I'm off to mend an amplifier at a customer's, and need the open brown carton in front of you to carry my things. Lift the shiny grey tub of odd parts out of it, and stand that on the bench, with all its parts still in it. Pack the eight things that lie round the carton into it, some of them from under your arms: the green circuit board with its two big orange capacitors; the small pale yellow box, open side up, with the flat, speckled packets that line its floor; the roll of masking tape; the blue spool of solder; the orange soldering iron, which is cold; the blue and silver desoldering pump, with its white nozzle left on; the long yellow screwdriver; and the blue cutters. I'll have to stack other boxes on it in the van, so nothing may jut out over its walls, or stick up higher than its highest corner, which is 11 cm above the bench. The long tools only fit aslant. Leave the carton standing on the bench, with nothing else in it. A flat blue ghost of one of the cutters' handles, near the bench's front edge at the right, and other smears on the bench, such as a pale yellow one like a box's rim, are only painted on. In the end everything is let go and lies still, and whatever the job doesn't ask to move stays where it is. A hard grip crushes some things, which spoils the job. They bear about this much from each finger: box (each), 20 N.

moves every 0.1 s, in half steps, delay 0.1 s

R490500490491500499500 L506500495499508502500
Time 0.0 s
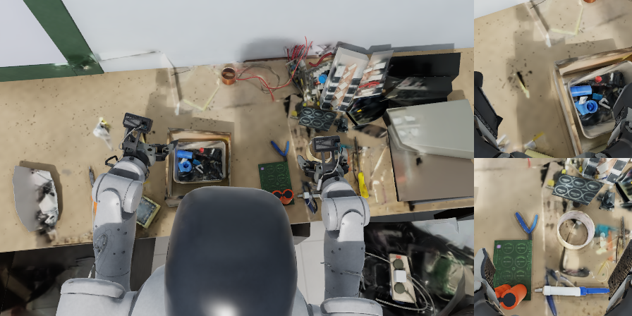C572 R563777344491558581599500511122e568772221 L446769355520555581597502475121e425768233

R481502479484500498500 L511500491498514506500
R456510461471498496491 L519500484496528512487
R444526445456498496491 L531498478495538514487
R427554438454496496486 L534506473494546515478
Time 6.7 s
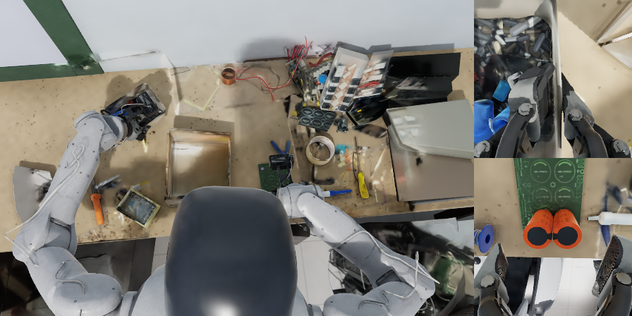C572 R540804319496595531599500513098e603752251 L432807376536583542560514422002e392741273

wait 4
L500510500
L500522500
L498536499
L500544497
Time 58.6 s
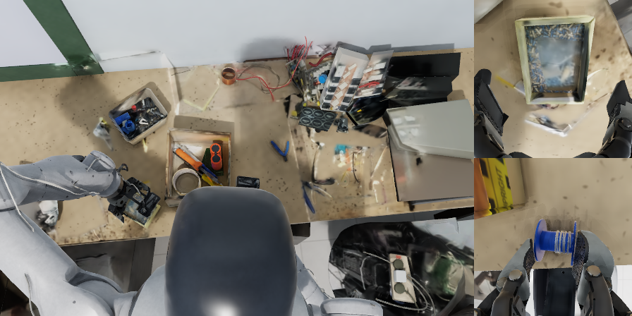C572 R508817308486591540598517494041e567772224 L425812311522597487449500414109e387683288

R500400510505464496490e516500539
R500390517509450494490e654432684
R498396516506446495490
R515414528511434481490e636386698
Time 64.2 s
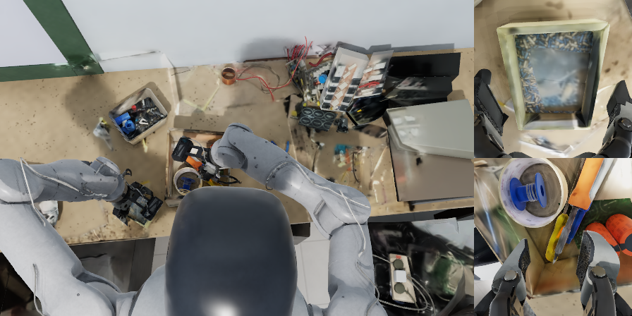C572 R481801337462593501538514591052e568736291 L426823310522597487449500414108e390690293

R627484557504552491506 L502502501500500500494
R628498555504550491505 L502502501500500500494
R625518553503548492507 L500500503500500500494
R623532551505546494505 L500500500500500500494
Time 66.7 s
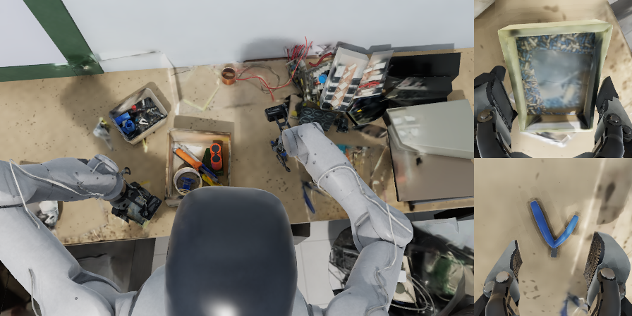C572 R542815363490595529595500532069e590740280 L426815309522597486449499414087e388685289

L516374516504496498500e463436434
L549388535504482498500e486448461
L578410553504472498500
L604448565503468500500
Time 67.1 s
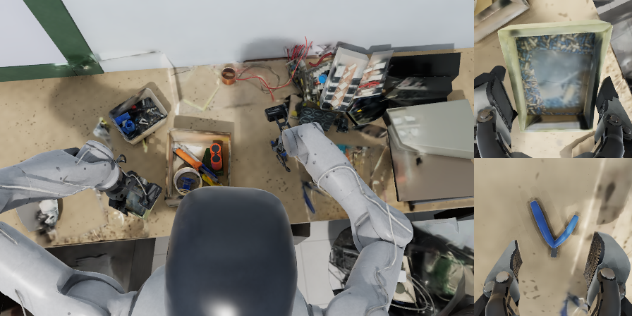C572 R542815363490595529595500532069e590740280 L432794313523597488457499410087e385673282

L610478569503464500500
L611498565500464500500
L611504565499466502500
L601514558499472502500
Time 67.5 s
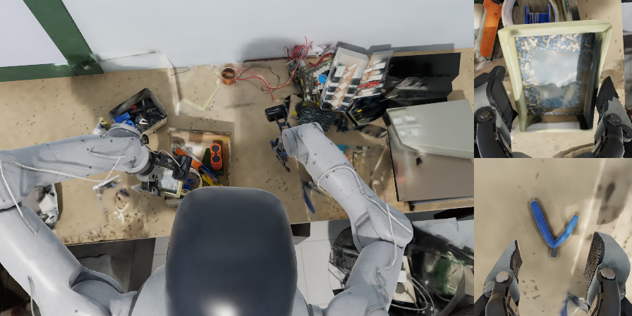C572 R542815363490595529595500532069e590740280 L453789327526596495484500401087e397670292

L587520550502478501500e556536545
L555528530500488500500e531538529
L534530514
L513520507
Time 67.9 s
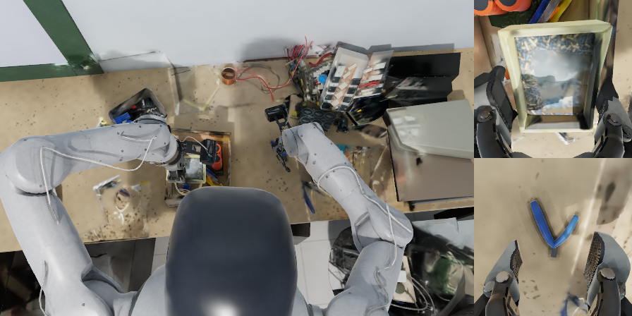C572 R542815363490595529595500532069e590740280 L468793335526597499497500400087e408675300

L508504503
L503498502
L503498502
L503498502
L503498502
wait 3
L500516500
L500532500500498500500
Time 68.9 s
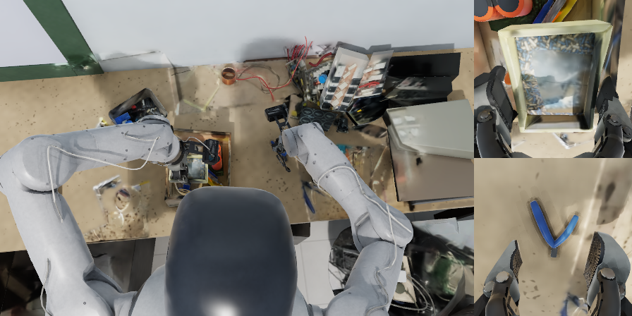C572 R542815363490595529595500532069e590740280 L469795336526597499497500400087e410678302

L498554496
L498564496
L496556495
L496540495
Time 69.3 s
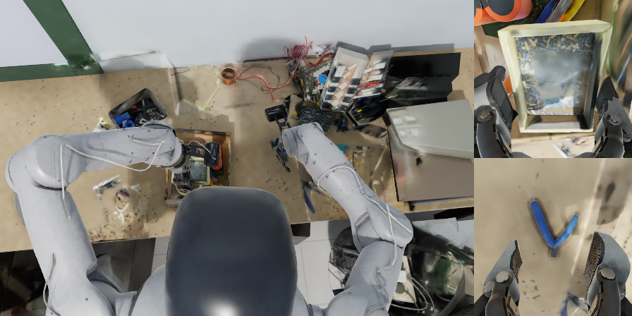C572 R542815363490595529595500532069e590740280 L470804336526596499498500400087e412683304

L497520498499498502514e494520501
L495508497499500502511e491512499
L498502499500500500507
hold
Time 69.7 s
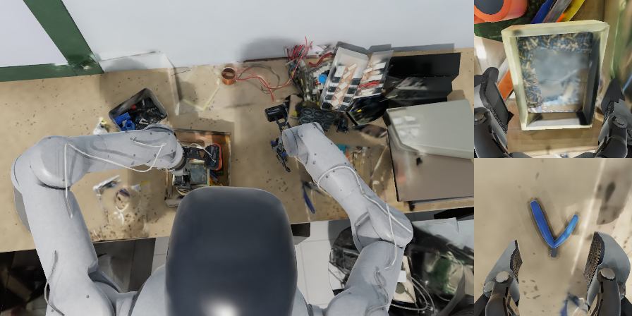C572 R542815363490595529595500532069e590740280 L469808336526597499498499400098e412687304

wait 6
R500514500 L498480499
R499526502500498500500 L498460499
R498542499 L463440503501494491500
R498550499 L429432503504490484500
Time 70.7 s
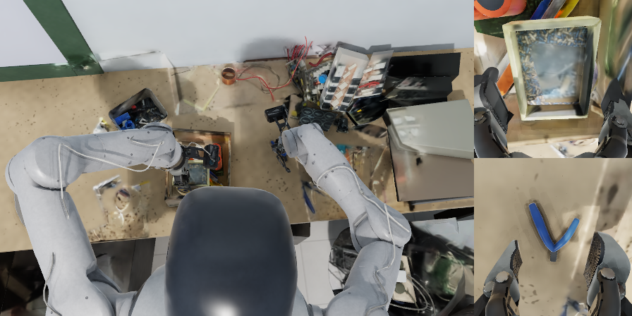C572 R542818364490595529594500533069e589741280 L468803335527596499498499400098e408684302

R500542497 L386436504504484478500
R500530497 L375438499501484474500e361502393
R498514499500500500460 L363444502504480474500e367522377
R500506497500500500460 L370446503505480472500
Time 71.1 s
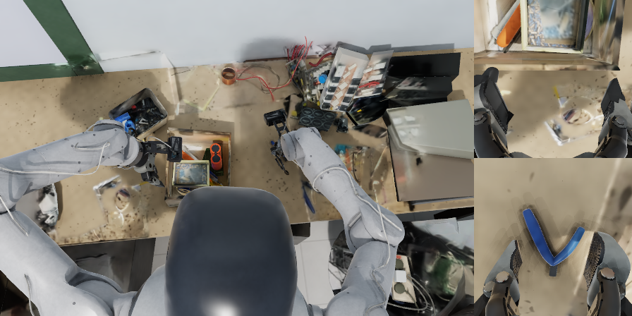C572 R542825364490595529594500533063e586743280 L446791335541591503507500400098e386681286

R500502500500500500460 L377458503503482475500
R500502500500500500460 L380472505502484480500
R500502500500500500460 L410486505502488487500
R500502500500500500460 L438496505503492492500
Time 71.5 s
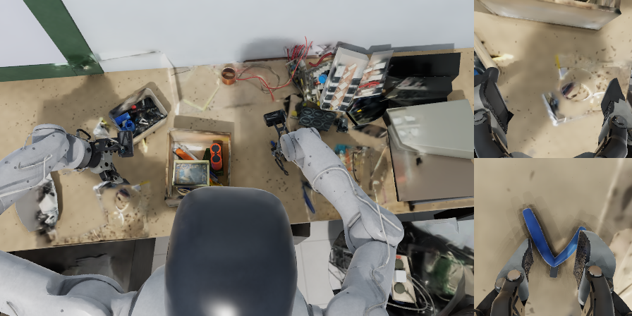C572 R542826363490595529594500533044e586743280 L423784335554583509517500401098e371686267

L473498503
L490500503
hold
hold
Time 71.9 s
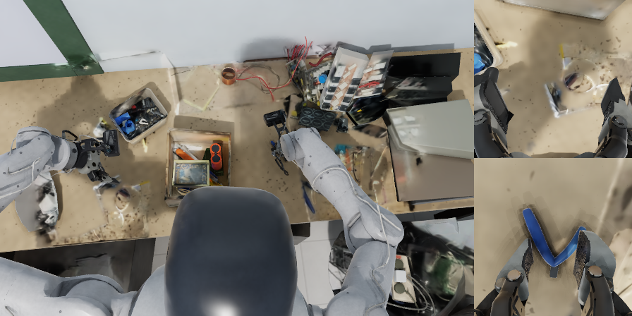C572 R542826363490595529594500533044e586743280 L417784335556582511519501402098e370688264

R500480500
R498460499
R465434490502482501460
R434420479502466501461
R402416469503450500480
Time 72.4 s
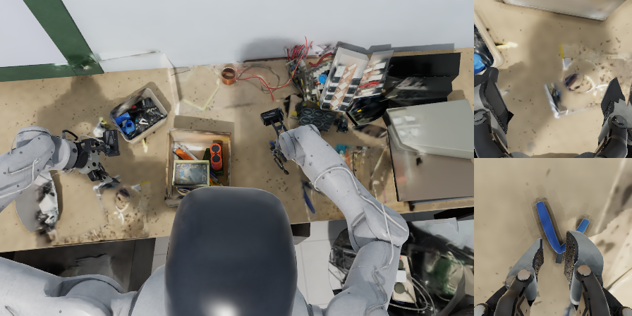C572 R538817361488595527592501540012e588741281 L418784335556582511519501402098e370688264

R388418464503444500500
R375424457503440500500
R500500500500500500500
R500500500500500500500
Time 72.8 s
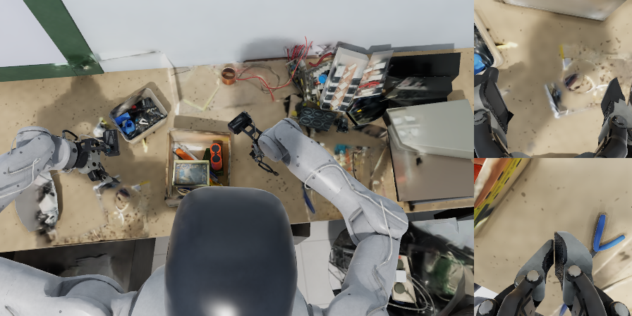C572 R519804355479595523574500567000e586736285 L418783335556582511519501402098e370688264

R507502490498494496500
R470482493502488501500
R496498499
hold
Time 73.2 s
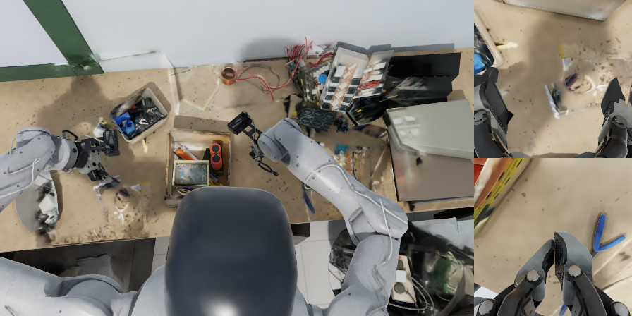C572 R519804354480595522573500569000e586736285 L418783335556582511519501402098e370688264

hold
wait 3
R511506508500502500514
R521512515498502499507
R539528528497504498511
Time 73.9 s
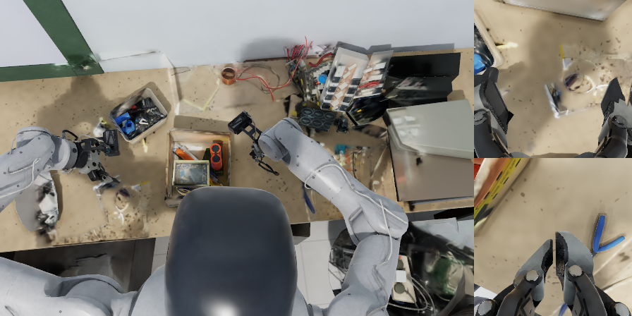C572 R520805355480596522573500569005e586736285 L418783335556582511519501402098e370688264

R549536538495506497505
R555540540495508497513
R555538540495508497509
R541530529497504498509
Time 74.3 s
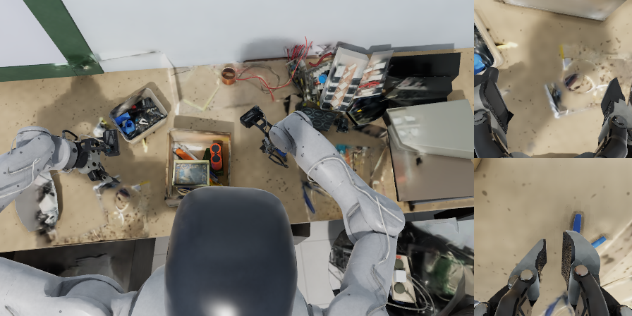C572 R530812362483597519575500566017e584736286 L418783335556582511519501402098e370688264

R526520521498504499505
R510508510
R502502504
hold
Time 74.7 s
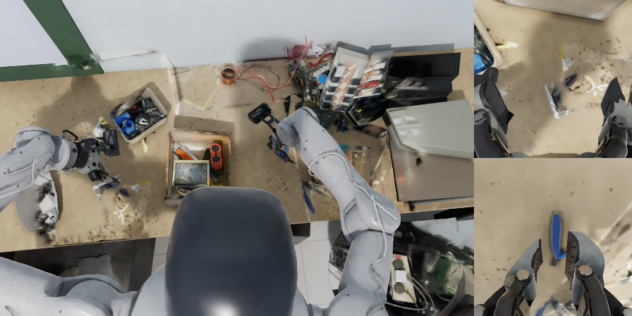C572 R535815365484597518577501564024e582736287 L418783335556582511519501402098e370688264

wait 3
R502516501
R504532501500502500500
R505548496
R501554496
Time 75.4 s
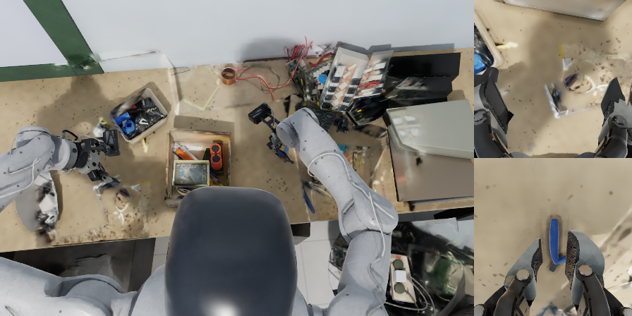C572 R535819366484597519577500564024e580737287 L418783335556582511519501402098e370688264

R499542494
R499530494
R500514497498502499477
R500508497498502499477
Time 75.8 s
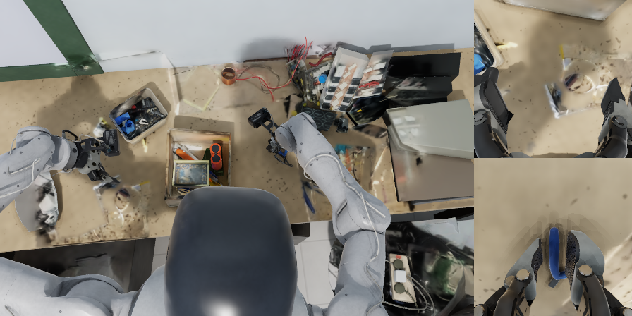C572 R535825366484597519577501563019e577739287 L418783335556582511519501402098e370688264

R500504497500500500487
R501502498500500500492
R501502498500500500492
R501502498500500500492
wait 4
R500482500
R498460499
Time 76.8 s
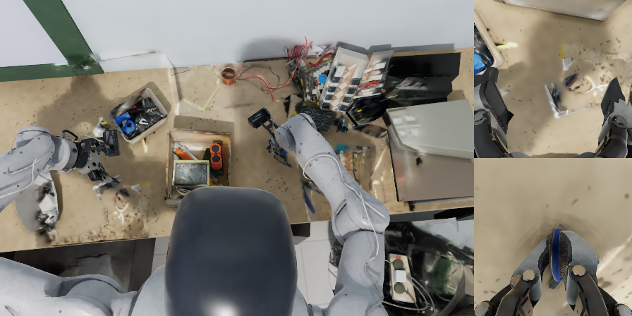C572 R535826365484597519578500563010e577739287 L418783335556582511519501402098e370688264

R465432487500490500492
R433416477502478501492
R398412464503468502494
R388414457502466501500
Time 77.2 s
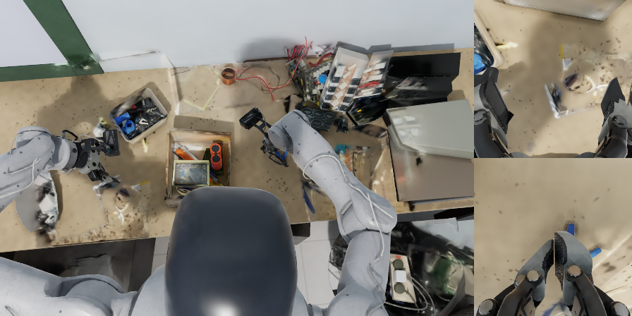C572 R527814361483597516571501570000e580736287 L418783335556582511519501402098e370688264

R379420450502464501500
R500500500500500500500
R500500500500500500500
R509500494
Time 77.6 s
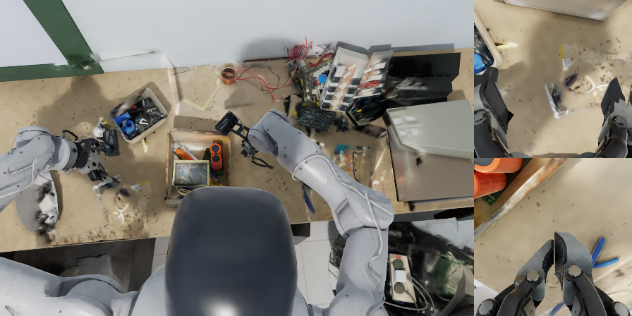C572 R515806356481597514562501579000e578734289 L418783335556582511519501402098e370688264

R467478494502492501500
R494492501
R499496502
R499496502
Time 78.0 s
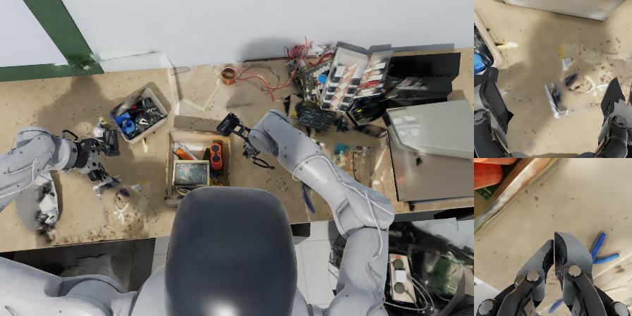C572 R513805355481597513561501580000e578734289 L418783335556582511519501402098e370688264

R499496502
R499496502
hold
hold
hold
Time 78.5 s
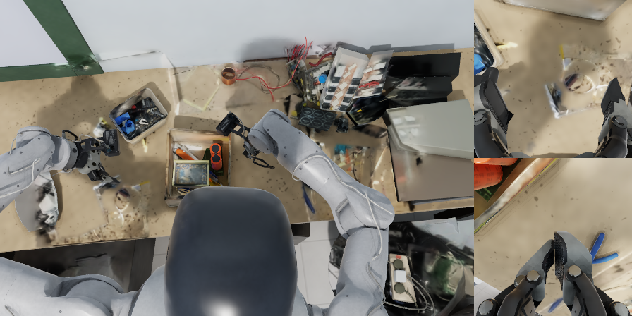C572 R513805355481597514560500580000e578734289 L418783335556582511519501402098e370688264

hold
R513506507500504500514
R525514513498508499507
R551526525495516497510
R568536532493522493500
R572538534493524493512
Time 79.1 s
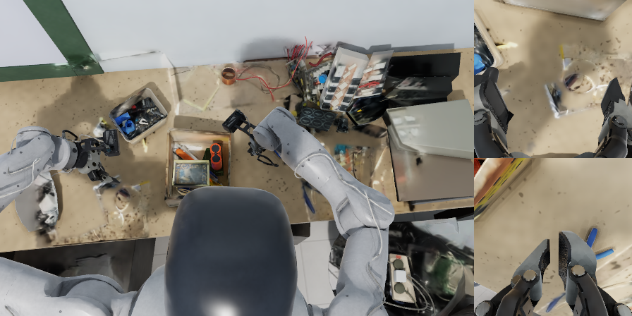C572 R520808358484598513566501575009e578734289 L418783335556582511519501402098e370688264

R567536533495522494509
R552526527496518495509
R536518518498512496505
R515508510
